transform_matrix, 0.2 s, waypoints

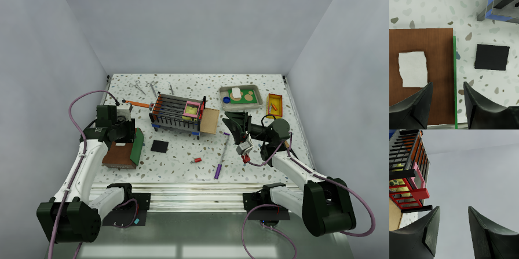R 277 -113 262, 23 97 6, 7 -8 99, 39. L 255 300 137, 57 -7 -82, -8 -100 3, 41. Camera -113 11 860, 49 0 -87, 0 -100 0
right matrix: -0.970 0.066 0.232 0.277 0.227 -0.081 0.971 -0.113 0.082 0.995 0.064 0.262; gripper: 0.039
left matrix: 0.816 -0.075 0.573 0.255 -0.044 -0.997 -0.069 0.300 0.576 0.031 -0.817 0.137; gripper: 0.041

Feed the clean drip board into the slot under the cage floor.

right matrix: -0.970 0.066 0.233 0.277 0.228 -0.079 0.970 -0.113 0.082 0.995 0.061 0.262; gripper: 0.040
left matrix: 0.751 -0.061 0.657 0.265 -0.024 -0.998 -0.066 0.291 0.660 0.034 -0.751 0.140; gripper: 0.040
